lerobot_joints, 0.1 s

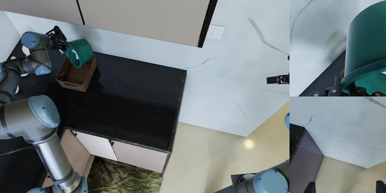R joints -73 -55 -111 -77 83 15, 382 -549 439, 48 -1 -88, -1 -100 0, 88. L joints -78 -121 -84 -32 71 69, 826 443 235, 57 -23 -79, -76 -51 -40, 14. Camera -101 50 1274, 47 -3 -88, -7 -100 0
{"right_j1.pos": -73.1, "right_j2.pos": -55.3, "right_j3.pos": -111.1, "right_j4.pos": -77.3, "right_j5.pos": 82.8, "right_j6.pos": 15.4, "right_grip.pos": 100, "left_j1.pos": -77.5, "left_j2.pos": -121.1, "left_j3.pos": -83.6, "left_j4.pos": -32.3, "left_j5.pos": 71.1, "left_j6.pos": 69.0, "left_grip.pos": 16}

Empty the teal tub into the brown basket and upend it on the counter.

{"right_j1.pos": -73.1, "right_j2.pos": -55.3, "right_j3.pos": -111.1, "right_j4.pos": -77.3, "right_j5.pos": 82.8, "right_j6.pos": 15.4, "right_grip.pos": 100, "left_j1.pos": -73.4, "left_j2.pos": -120.5, "left_j3.pos": -91.9, "left_j4.pos": -18.2, "left_j5.pos": 60.8, "left_j6.pos": 66.3, "left_grip.pos": 1}
